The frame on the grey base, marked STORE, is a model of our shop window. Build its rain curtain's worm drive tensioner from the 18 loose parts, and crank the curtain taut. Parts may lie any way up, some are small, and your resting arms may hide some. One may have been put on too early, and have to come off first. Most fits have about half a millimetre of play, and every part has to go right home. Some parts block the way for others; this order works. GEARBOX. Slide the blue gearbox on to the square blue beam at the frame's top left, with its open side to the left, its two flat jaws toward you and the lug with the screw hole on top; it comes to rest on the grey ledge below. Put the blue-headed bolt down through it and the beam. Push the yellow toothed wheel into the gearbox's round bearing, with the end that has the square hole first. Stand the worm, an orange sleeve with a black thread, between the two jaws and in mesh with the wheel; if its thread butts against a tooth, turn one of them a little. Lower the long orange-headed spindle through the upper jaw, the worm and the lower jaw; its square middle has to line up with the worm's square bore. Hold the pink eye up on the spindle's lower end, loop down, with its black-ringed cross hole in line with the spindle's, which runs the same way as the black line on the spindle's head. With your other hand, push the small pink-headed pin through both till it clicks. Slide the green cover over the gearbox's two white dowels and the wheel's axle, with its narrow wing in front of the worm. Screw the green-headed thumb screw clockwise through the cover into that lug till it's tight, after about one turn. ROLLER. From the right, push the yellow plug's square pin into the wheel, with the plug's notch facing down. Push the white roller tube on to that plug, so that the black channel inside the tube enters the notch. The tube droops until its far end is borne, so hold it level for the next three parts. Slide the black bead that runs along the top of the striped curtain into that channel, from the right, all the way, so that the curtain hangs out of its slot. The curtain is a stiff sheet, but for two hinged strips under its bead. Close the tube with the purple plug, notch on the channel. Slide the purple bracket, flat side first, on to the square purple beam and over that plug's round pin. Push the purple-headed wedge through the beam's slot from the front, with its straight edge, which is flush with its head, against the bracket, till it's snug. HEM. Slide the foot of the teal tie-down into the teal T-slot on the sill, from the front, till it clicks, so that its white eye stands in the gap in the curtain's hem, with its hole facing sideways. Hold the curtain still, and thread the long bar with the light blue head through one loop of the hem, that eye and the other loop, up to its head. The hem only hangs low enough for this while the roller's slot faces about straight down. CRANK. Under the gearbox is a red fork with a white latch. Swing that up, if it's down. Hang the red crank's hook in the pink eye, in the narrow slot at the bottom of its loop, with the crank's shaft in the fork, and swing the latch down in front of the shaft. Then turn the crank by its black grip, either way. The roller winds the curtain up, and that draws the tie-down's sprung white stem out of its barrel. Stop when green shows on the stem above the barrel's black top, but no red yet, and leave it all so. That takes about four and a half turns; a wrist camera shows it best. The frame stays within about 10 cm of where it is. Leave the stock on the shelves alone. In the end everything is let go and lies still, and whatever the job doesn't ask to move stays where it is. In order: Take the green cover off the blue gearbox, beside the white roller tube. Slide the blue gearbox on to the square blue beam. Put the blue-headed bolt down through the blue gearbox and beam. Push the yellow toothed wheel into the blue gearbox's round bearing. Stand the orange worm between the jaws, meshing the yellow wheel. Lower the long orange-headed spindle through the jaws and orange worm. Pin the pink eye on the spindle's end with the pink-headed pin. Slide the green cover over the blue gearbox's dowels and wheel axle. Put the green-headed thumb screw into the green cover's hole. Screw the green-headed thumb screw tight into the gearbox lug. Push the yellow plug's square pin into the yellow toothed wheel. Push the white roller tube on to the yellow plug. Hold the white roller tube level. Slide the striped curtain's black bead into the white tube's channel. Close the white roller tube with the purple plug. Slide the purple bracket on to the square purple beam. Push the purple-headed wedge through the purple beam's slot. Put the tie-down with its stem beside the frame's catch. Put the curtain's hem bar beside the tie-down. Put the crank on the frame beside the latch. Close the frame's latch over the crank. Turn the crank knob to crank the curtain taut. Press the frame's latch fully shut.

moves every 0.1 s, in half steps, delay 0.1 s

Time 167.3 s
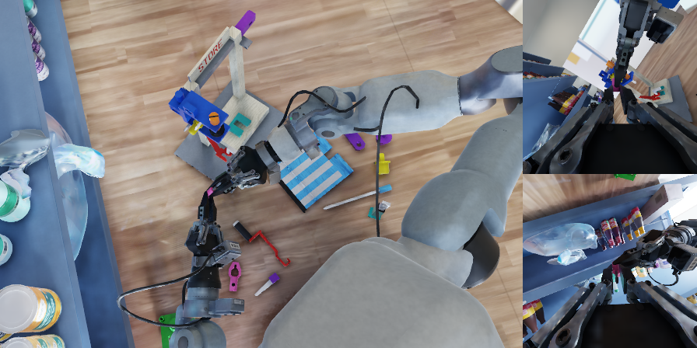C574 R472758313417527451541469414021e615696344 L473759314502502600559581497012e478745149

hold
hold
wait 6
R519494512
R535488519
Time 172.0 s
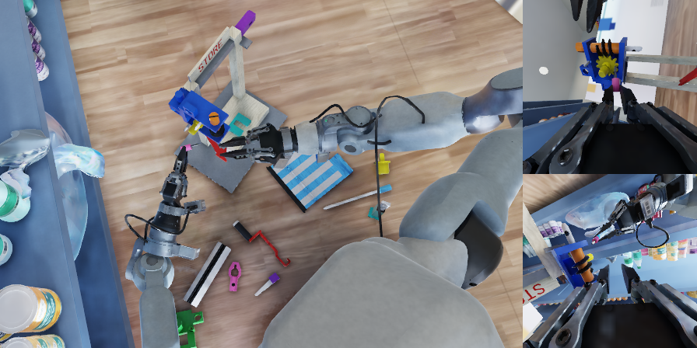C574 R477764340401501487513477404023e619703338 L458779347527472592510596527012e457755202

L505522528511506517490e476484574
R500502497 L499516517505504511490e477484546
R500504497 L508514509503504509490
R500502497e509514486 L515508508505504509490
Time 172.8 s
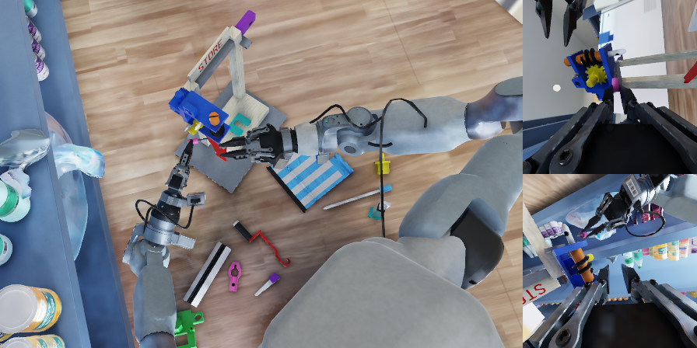C574 R477764339401501487513477404023e621706335 L461783352536468587497593536012e454752218

L511502506504502504490
Re507510488 L506502503e493494510
Re506510489
L504502499
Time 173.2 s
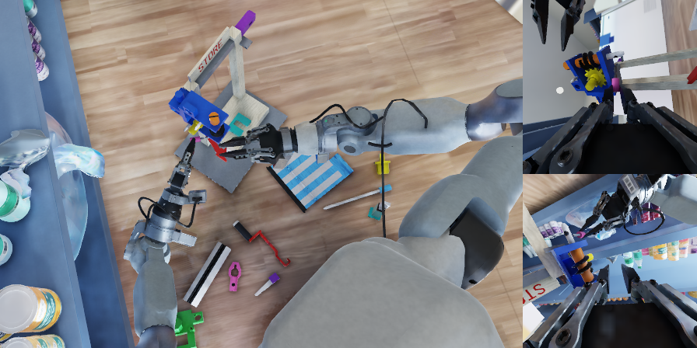C574 R477764339401501487513477404023e622706334 L462783353537467587495592538012e454751221

hold
hold
hold
hold
hold
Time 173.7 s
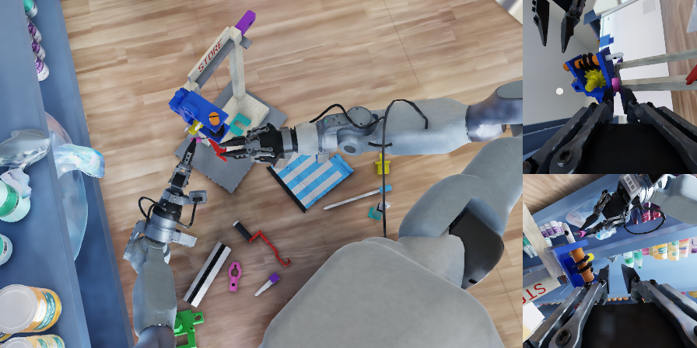C574 R477764339401501487513477404023e622707334 L462783353538467586495593538012e454751221

hold
R500516497492508488525
R502530493485516478525
R503534483480520475518
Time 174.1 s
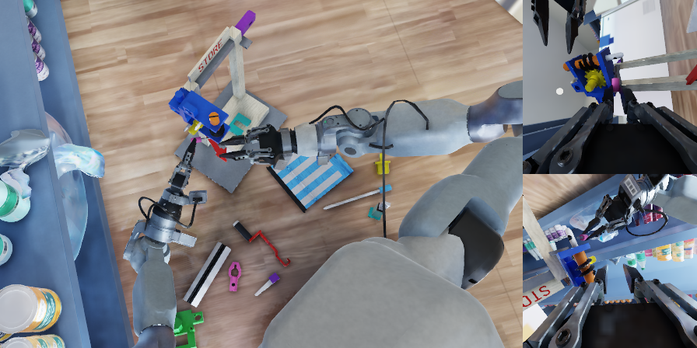C574 R477767340401508493505471404043e623705334 L462783353538467586495593538012e454751221

R502536479478520474505
R501536475478518474500
R501534475480518475500e507502493
R500538470481518474500e505510490
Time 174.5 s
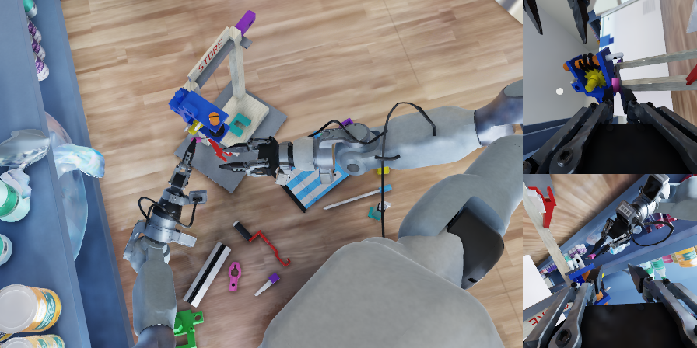C574 R478775336404527504484459410047e624703333 L462783353538467586495593538012e454751221

R500538470481518474500
R498536466480518475500
R498540463480520475500
R496540460481520477500
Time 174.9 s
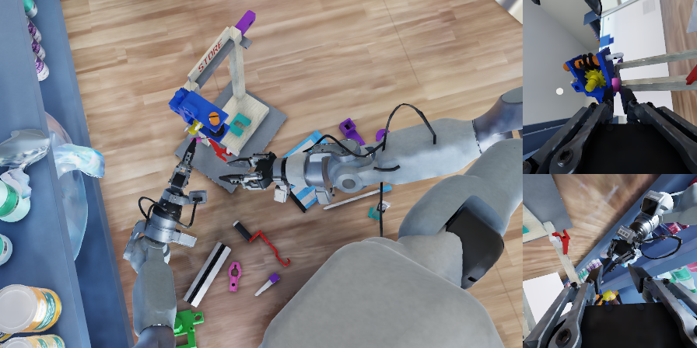C574 R478785331412546513463452420047e623708331 L462783353538467586495592538012e454751221

R496542460482518475500
R496544457481518474500
R496544457481520474500
R494544453482520475500
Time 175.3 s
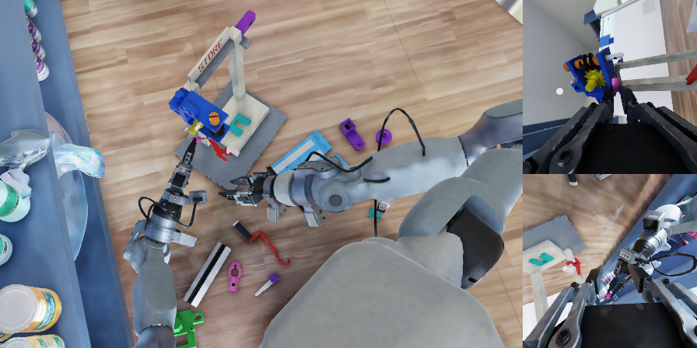C574 R479795323426564517443452434047e618720327 L462783353538467586495592538012e454751221

R496546452482520475500
R497550448482520475500
R497552448482520475500
R497534467489512486500
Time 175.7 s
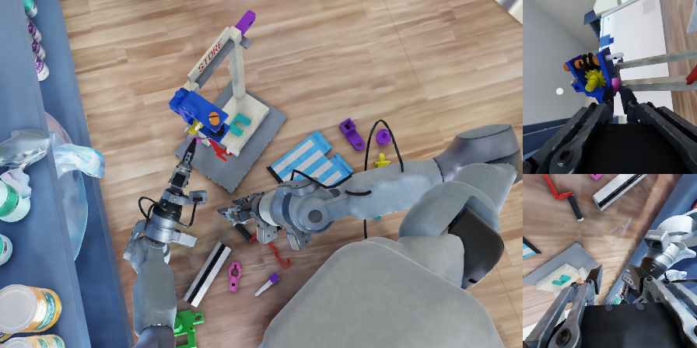C574 R479805313441579518425456450047e610734321 L462783353538467586495592538012e454751221

R497532470491512484500
R504548463489518477500
R496536460489514486500
R500538465489514486500
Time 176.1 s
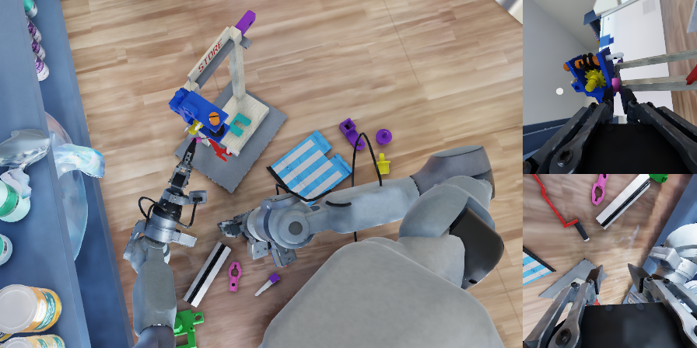C574 R478812306452586517417462460047e601744314 L462783353538467586495592538012e454751221

R504548461488518478500
R500538462489514483500
R500538462491514484500
R506548459489518480500
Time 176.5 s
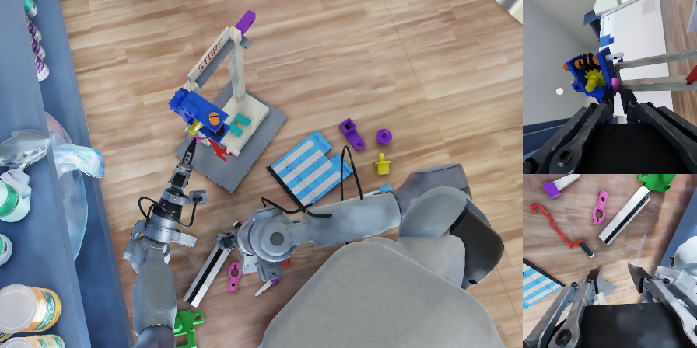C574 R479819299465592516409470472047e592751307 L462783353538467586495592538012e454751221

R501542458491514484500
R505542462491516484500
R507548455489520480500
R504540461489516483500
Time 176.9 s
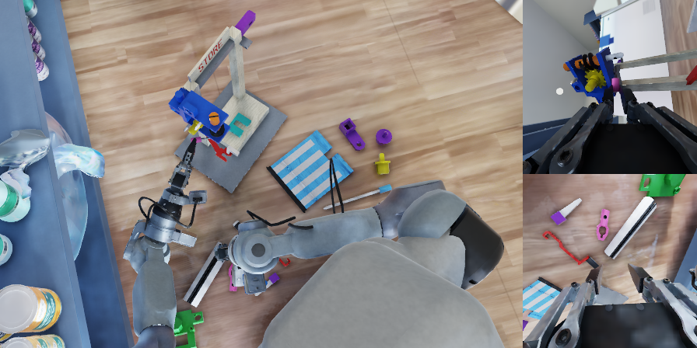C574 R480828289478597512403480486047e584756300 L462783353538467586495592538012e454751221

R505540465491514484500
R508540468492516483500
R507538463491516484500e458506499
R505524479493510490500e470498520
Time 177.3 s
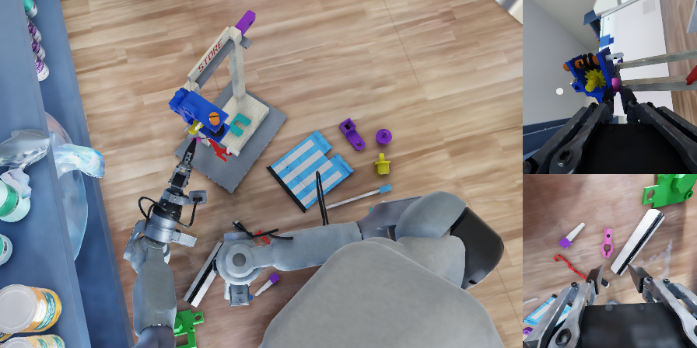C574 R480835281490599506401490498047e576759294 L462783353538467586495592538012e454751221

R505520490497506491500
R507520488497508491500
R505518482495508491500
R506516486496506493500e476494528
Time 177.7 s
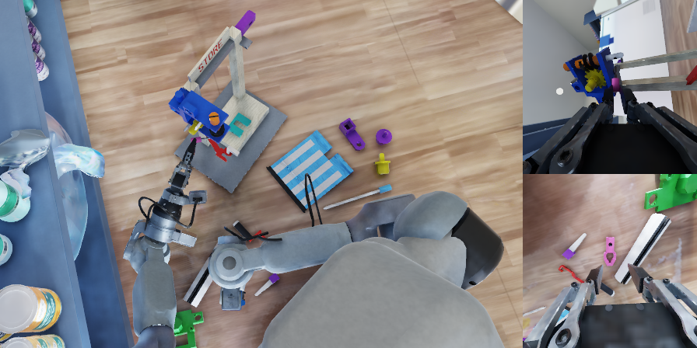C574 R481838278495600504400495503047e572759296 L462783353538467586495592538012e454751221

R505514490497506494500e476492539
R503512500500504494500
R503512494497504494500
R505512490497506494500
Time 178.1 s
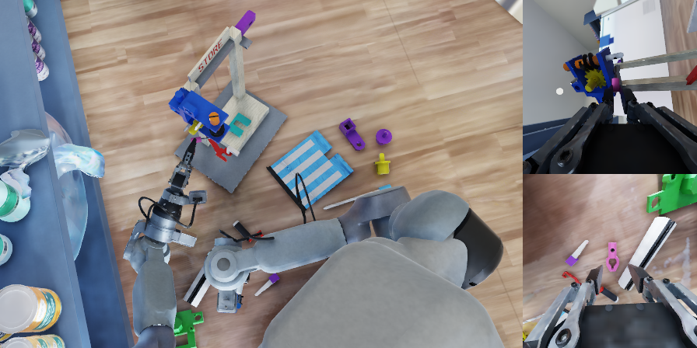C574 R481841276498600501400498507047e568759300 L462783353538467586495592538012e454751221

R504508493499504496500e482492528
R503504497e486492532
R501502510
R501502504
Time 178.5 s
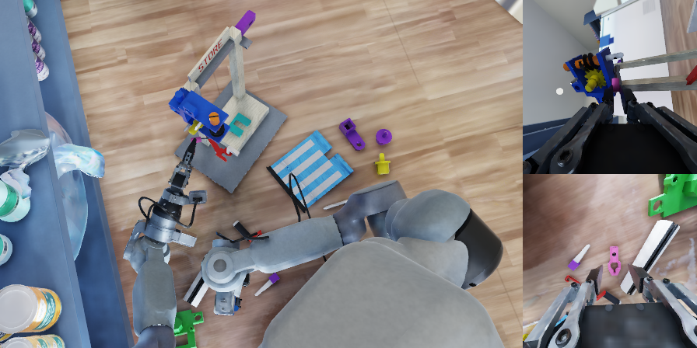C574 R482842275500600501400500508047e566758302 L462783353538467586495592538012e454751221

R503502503
hold
hold
hold
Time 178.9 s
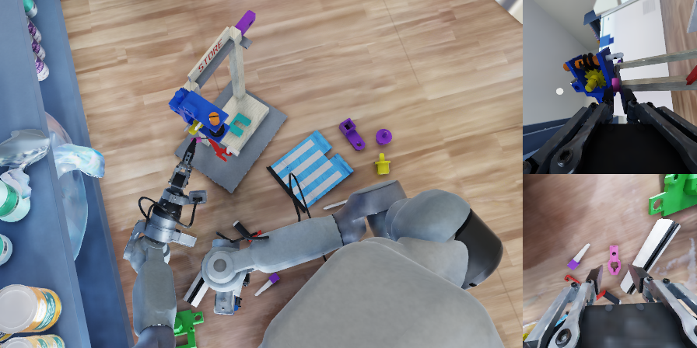C574 R482842275500600501400500508047e566758302 L462783353538467586495592538012e454751221

hold
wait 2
R501526501500502500488
R501544501500502500488
R506546497499500499491
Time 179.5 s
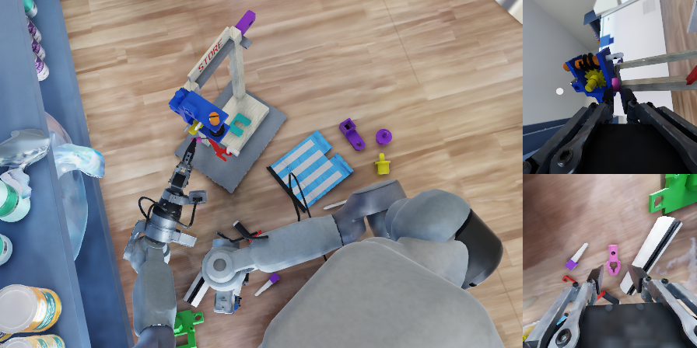C574 R482846276500600501400500509038e566758302 L462783353538467586495592538012e454751221

R504536496e490496512
R500530497e488494517
R500526506
R500514503
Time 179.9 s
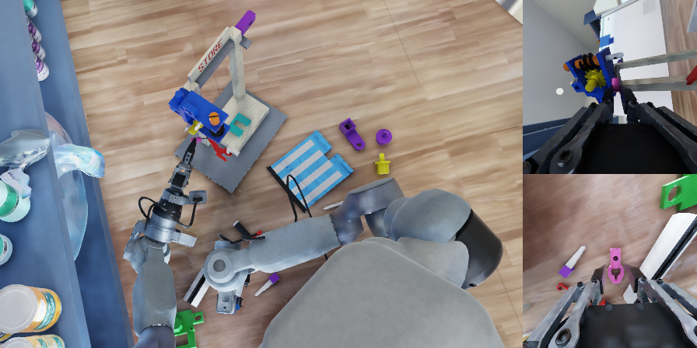C574 R482852276500600501400500509036e565758303 L462783353538467586495592538012e454751221

R500510497
R497512494
R499516496e490496510
R500516494e490496512
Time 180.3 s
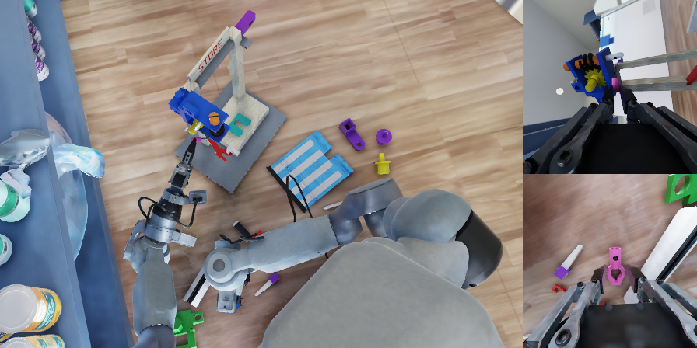C574 R482855275500600500400500509036e564758303 L462783353538467586495592538012e454751221

R498516504
R500510503
R500504497
R497500494
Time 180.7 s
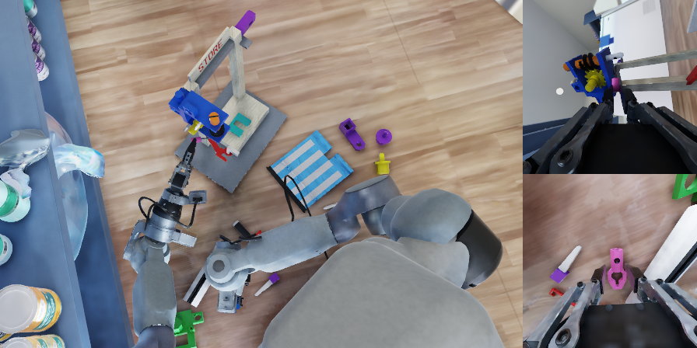C574 R482857276501600501400501509036e563757304 L462783353538467586495592538012e454751221

R497500497
hold
R500500497500500500464
R499500499500500500464
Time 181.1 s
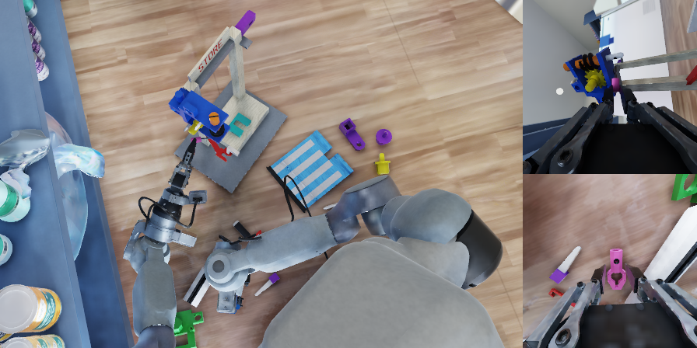C574 R482857276500600501400500509025e563757304 L462783353538467586495592538012e454751221

R499500499500500500475
R500500500500500500481
R500500500500500500481
R500500500500500500481
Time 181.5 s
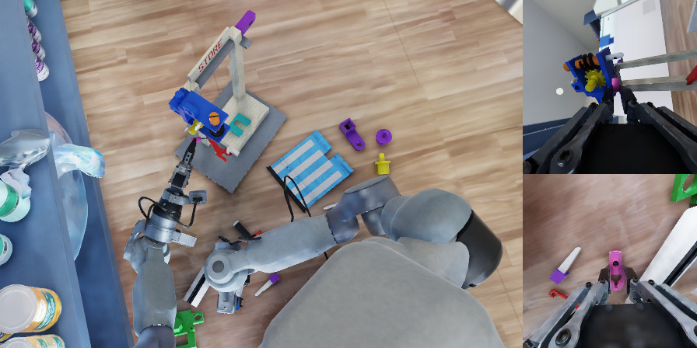C574 R482857275500600501400500509020e563757304 L462783353538467586495592538012e454751221

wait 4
R500484500
R500470500
R499462501
R497460503
R500460497490510507490
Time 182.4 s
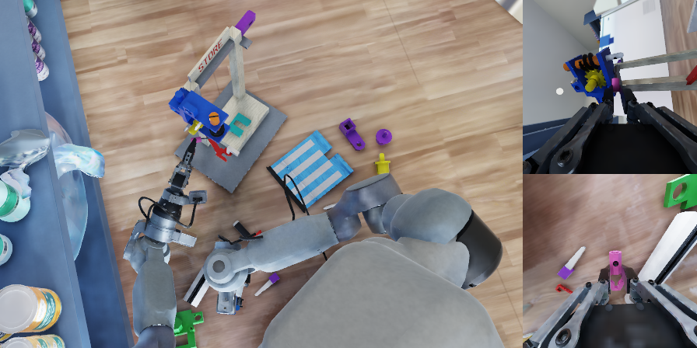C574 R483851275501600500400501509020e566757306 L462783353538467586495592538012e454751221

R503460492481520512490e555492520
R510462499478526515490e572490515
R507460502478526518490
R508458512477526516490
